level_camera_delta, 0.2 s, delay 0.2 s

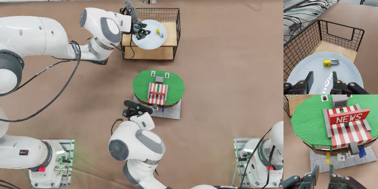R -29 906 224, 20 82 53, 94 0 -35, 22. L -1 836 629, 69 64 33, 43 0 -90, 36. Camera 1065, -3 95 32, 100 3 0

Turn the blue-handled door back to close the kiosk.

R507513508500499500501 L500500500500500500499
